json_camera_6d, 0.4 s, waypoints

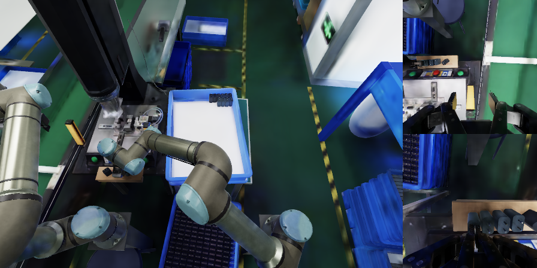R -387 185 1152, -1 43 90, -100 -2 0, 4. L -669 -25 881, -1 47 88, -100 -2 0, 59. Camera 1070, 1 -54 -84
{"right": {"position": [-0.387, 0.185, 1.152], "rotation": [-0.015, 0.903, -0.430, -1.000, -0.016, 0.000], "gripper": 0.004}, "left": {"position": [-0.669, -0.025, 0.881], "rotation": [-0.014, 0.884, -0.466, -1.000, -0.016, 0.000], "gripper": 0.059}}

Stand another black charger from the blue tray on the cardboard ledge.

{"right": {"position": [-0.387, 0.189, 1.158], "rotation": [-0.014, 0.903, -0.429, -1.000, -0.015, 0.002], "gripper": 0.000}, "left": {"position": [-0.669, -0.025, 0.881], "rotation": [-0.014, 0.884, -0.466, -1.000, -0.016, 0.000], "gripper": 0.060}}
